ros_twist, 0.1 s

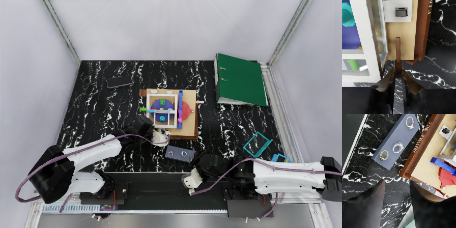R 116 -94 104, 38 57 -73, 59 46 66, 40. L 260 141 83, 57 -30 -76, -79 5 -61, 10. Camera -178 10 968, 51 1 -86, 0 -100 -1

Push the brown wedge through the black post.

right_twist: {linear: {x: 0.000, y: 0.000, z: 0.000}, angular: {x: 0.00, y: 0.00, z: 0.00}}
right_gripper: {position: 0.040}
left_twist: {linear: {x: -0.001, y: -0.025, z: -0.001}, angular: {x: 0.00, y: 0.00, z: 0.00}}
left_gripper: {position: 0.000}
